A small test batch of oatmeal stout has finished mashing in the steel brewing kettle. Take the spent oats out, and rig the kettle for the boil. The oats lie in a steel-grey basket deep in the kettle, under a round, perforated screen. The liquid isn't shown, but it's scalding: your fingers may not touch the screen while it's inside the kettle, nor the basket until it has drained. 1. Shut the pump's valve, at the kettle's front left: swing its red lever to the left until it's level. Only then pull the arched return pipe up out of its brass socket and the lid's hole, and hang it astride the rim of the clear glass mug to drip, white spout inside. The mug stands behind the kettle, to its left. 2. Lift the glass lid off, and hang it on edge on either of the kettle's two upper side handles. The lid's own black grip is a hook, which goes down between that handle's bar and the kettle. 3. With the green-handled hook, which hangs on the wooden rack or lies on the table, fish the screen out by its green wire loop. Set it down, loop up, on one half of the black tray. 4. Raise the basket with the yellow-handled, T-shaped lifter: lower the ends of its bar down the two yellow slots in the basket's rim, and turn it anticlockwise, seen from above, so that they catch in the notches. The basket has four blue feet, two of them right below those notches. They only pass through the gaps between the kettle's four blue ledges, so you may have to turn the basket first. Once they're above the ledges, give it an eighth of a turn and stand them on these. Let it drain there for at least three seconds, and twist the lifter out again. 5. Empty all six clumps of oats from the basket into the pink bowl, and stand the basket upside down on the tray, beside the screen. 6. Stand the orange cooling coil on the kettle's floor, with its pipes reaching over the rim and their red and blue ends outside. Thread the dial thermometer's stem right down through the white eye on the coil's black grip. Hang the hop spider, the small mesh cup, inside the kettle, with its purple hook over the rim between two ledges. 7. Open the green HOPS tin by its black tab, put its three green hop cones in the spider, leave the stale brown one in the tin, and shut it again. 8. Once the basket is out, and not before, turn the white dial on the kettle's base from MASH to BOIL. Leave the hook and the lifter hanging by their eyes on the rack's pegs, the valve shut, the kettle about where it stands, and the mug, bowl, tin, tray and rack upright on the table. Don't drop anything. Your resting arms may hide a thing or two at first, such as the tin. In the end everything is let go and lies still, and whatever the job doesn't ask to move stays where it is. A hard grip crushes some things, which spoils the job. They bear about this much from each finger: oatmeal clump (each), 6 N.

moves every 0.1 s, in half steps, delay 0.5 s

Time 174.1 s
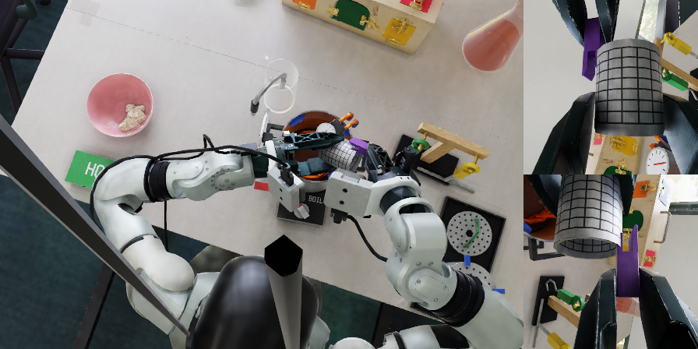C579 R538667291486563576512425565013e573656228 L531674290598501518508587451044e442685277

hold
hold
L500500500500500500514
L500500500500500500513
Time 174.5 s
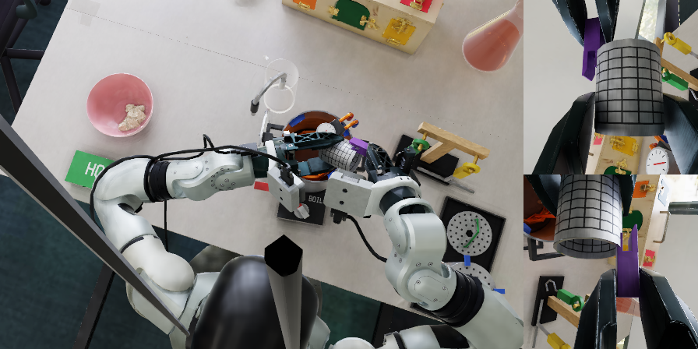C579 R538667291486563577512424564013e573656228 L531674290598501518508587451044e442685277

L500500500500500500511
hold
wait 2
L470502495
L442502489
